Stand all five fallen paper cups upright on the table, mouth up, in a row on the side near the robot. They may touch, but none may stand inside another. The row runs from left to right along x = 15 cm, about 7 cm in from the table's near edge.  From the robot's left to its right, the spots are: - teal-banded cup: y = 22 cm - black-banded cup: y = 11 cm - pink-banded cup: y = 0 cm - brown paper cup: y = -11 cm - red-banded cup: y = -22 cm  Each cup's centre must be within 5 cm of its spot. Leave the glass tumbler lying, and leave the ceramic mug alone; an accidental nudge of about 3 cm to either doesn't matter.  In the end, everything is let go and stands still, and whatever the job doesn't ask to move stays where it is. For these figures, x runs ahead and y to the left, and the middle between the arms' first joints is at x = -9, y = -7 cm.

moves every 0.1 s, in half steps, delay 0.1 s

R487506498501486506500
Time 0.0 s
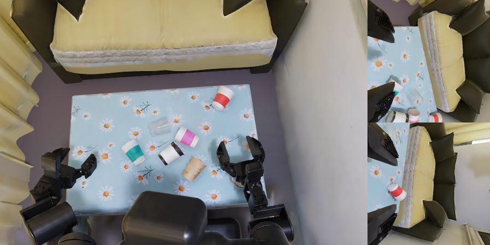C570 R538763332479524595598499521083e565742186 L403767322520559578597499476082e415757205

R475512497506470513500
R473524498506468513500e572492526
R467532499506468510500e576496536
R456534496506464506500
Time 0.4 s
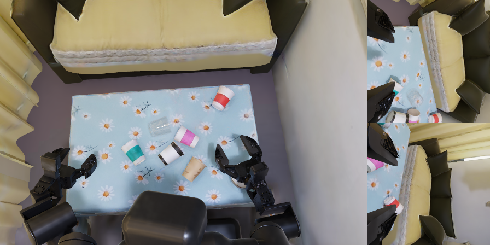C570 R531765331459517589591506541083e571741189 L403767322520559578597499476082e415757205

R453536496504464507500
R454532497506464506500
R456534496505464504500
R454532497505464501500
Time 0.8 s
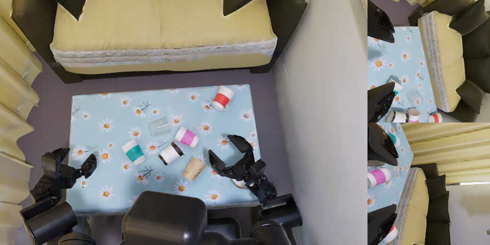C570 R521772329435511575576508565083e579744199 L403767322520559578597499476082e415757205

R454532497507464500500
R454532497506464499500
R455534499507464496500
R453532500508464493500
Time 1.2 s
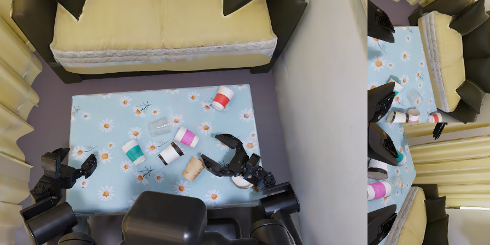C570 R511778328417508555556504583083e582748212 L403767322520559578597499476082e415757205

R453532500508464493500
R454530497506464491500
R455532499507466489500
R455532499508466486500
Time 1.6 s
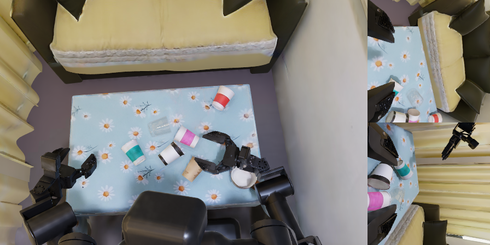C570 R501784327406511532532497595083e582752227 L403767322520559578597499476082e415757205

R453532500508466486500
R453530500507466484500
R452530499507468484500
R452530499507468481500
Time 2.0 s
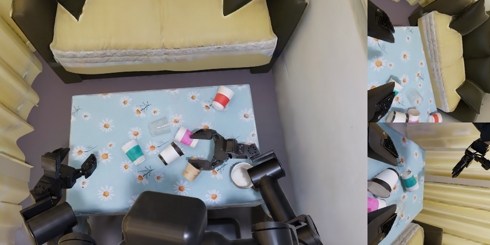C570 R492791326403521509506490599083e579754242 L403767322520559578597499476082e415757205

R451532497506468480500
R458528500508470479500
R461528498507472477500
R471522499508474474500
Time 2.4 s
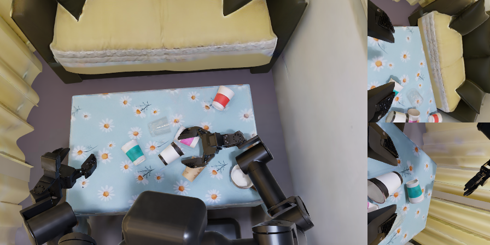C570 R483798324408536488482485597083e574754255 L403767322520559578597499476082e415757205

R478514499508474474500
R484510500507474473500
R482510501507476473500
R484510500507478470500
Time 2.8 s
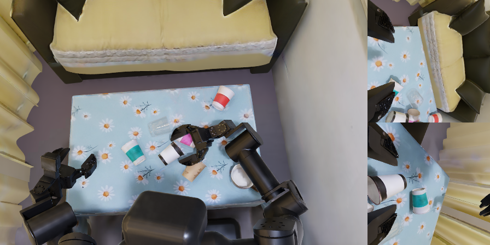C570 R479802324422557473459487590083e570751267 L403767322520559578597499476082e415757205

R483510499507480470500
R483506499508482471500
R485506498507484473500
R487504498504488479500
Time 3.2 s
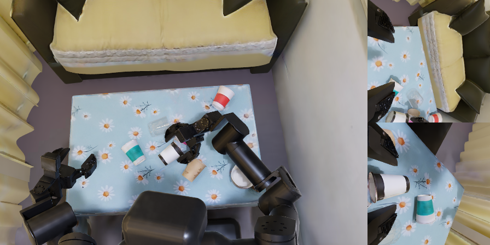C570 R478804324438572468447492584083e566748274 L403767322520559578597499476082e415757205

R488504500504490479500
R493510500506490475500
R490508499505492478500
R492502498503496489500e496486521
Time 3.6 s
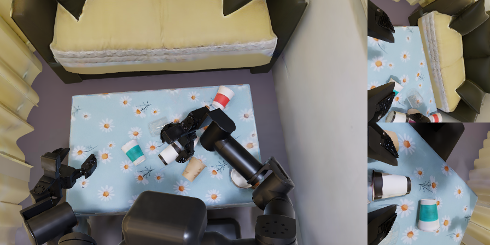C570 R476806324456583467440500580083e561746279 L403767322520559578597499476082e415757205

Re507488512
R504500502
R499500498
hold
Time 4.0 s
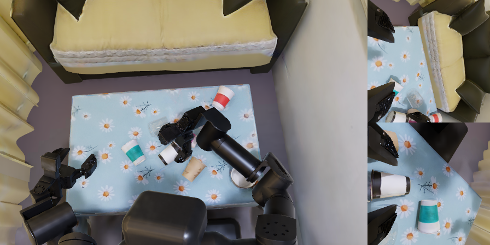C570 R475806324457584467439500580083e561744281 L403767322520559578597499476082e415757205

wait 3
R499514498
R497526499
R495538496
R494542494
R499534494
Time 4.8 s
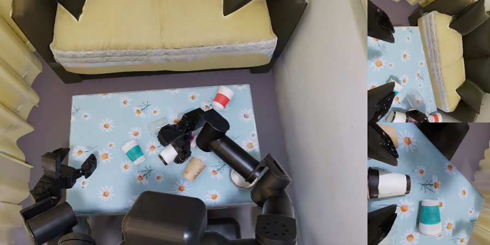C570 R474812323456584467440500580083e559745281 L403767322520559578597499476082e415757205

R500524496
R498520497e503496505
R497520495e501494506
R502518499
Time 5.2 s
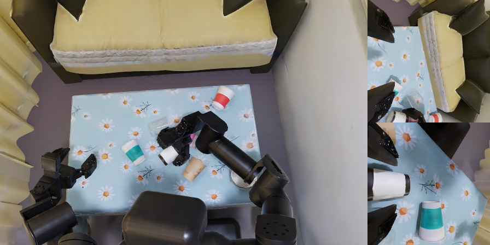C570 R473816322456584467440500580083e558745281 L403767322520559578597499476082e415757205

R499518498
R497510499
R499510498
R499514498
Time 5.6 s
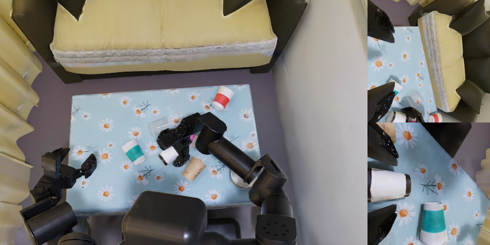C570 R473819322457584467440500580083e558745281 L403767322520559578597499476082e415757205

R499512498
R499512498
R497512499
R498512497500502500494e502494508
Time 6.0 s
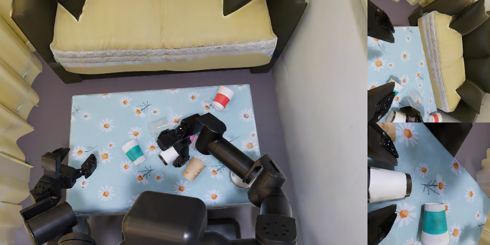C570 R473821322457584467440500580083e557745281 L403767322520559578597499476082e415757205

R499510498500502500494e505492509
R505506501501498497494
R501500502500498500487
R498498501500500500487
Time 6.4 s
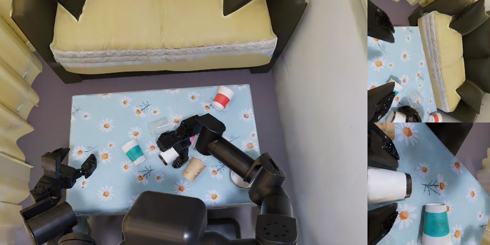C570 R473823322456584467440500580075e557744282 L403767322520559578597499476082e415757205

R500500500500500500487
R500500500500500500487
R500500500500500500487
R500500500500500500487
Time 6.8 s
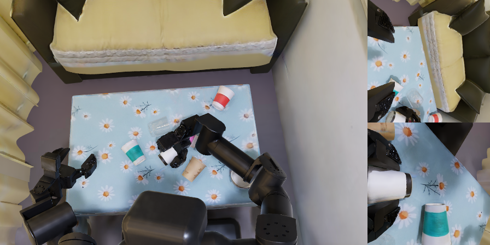C570 R473823322456584467440500580064e557744282 L403767322520559578597499476082e415757205

R500500500500500500494
R500488500506496499494
R499476498511492495494
R491466494521486492504
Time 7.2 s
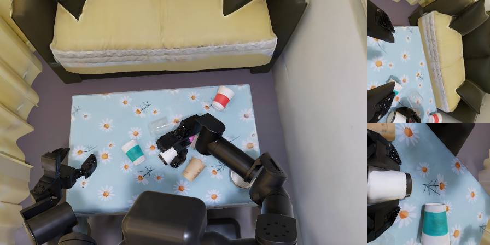C570 R473821322459586469438498578064e558744282 L403767322520559578597499476082e415757205

R486460492529480490500
R478462483529478490500
R474468481530478491500
R472476477530476491500
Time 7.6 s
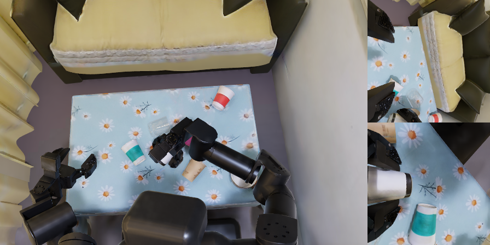C570 R470814320469594484427488568064e560743283 L403767322520559578597499476082e415757205

R474480476530476491500
R471484475528476492500
R467488473527474495500
R467490473527474495500
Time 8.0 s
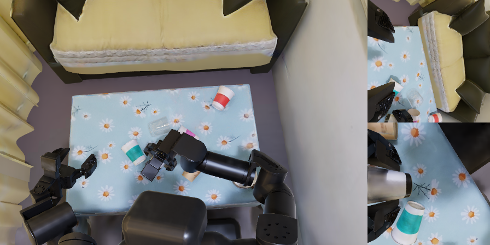C570 R465811317476597498417480553064e559743284 L403767322520559578597499476082e415757205

R467492473527474495500
R467494473527474495500
R468496475527472495500
R467498473527472498500
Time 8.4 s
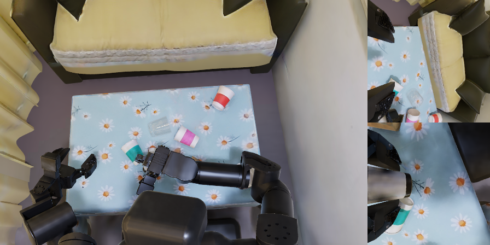C570 R459810313478597515409475532064e556743284 L403767322520559578597499476082e415757205

R466498471527472498500
R467502469526470496500
R465502470524470497500
R469504472525470499500
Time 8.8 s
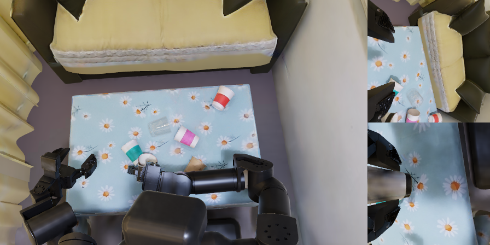C570 R451810307475592530404473505064e552743285 L403767322520559578597499476082e415757205

R468504470525470499500
R469508468522470498500
R467508469523468500500
R472514473523468500500
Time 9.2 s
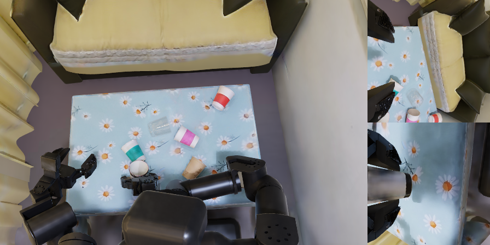C570 R445810302468586539405474482064e550743285 L403767322520559578597499476082e415757205

R472516470522468498500
R476518475521468499500
R479518477521468499500
R489516486521468499500e506502499
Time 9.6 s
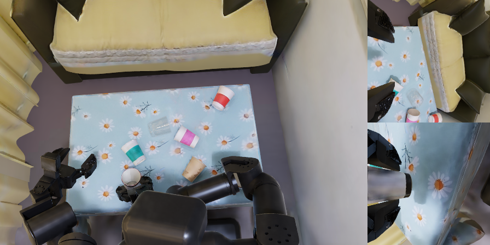C570 R438813297458579544413478456064e547742286 L403767322520559578597499476082e415757205

R491512485521468499500e511500498
R498514489518470499500
R495512489519466500500
R500512496519466500500
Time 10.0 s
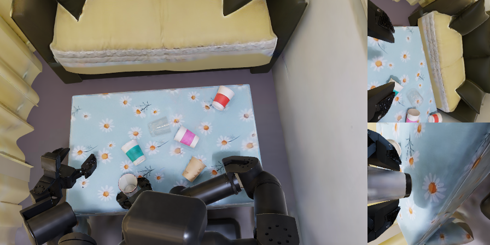C570 R435815293447572544426486434064e549741287 L403767322520559578597499476082e415757205

R501516495518468499500
R501516497518468499500e515494505
R500516496518466499500e518496503
R502516499512476500500
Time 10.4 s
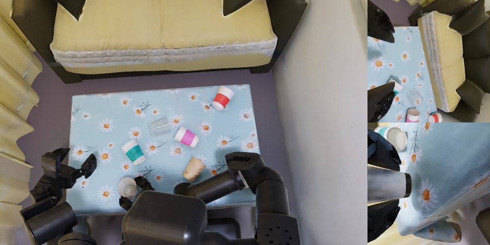C570 R434817291436566538446495416064e551738290 L403767322520559578597499476082e415757205

R500516500507484500500
R502514503506490499500
R502512503
R498512501e505514485
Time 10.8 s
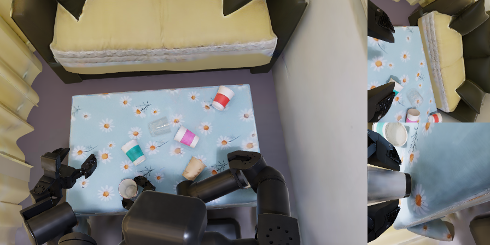C570 R434820291432564535455500411063e552738290 L403767322520559578597499476082e415757205

R499514498e506518482
R502510499
R501504502
R503504501
